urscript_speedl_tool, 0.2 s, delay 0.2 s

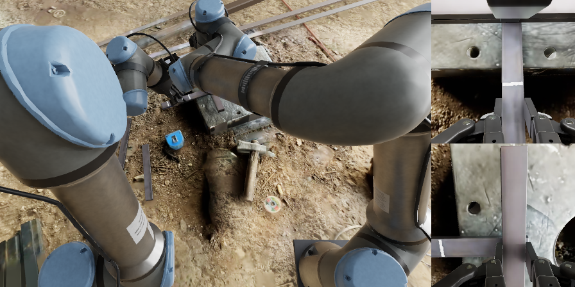R -14 728 548, 0 100 -1, 93 1 36, 25. L -122 743 503, 39 91 15, 37 0 -93, 25. Camera 831, 0 92 40, 100 -1 0

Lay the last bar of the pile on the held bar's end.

speedl(in_tool([0.000, 0.000, 0.000, 0.00, 0.00, 0.00]), a=5) # right
rq_move(121) # right
speedl(in_tool([0.000, 0.000, 0.000, 0.00, 0.00, 0.00]), a=5) # left
rq_move(255) # left
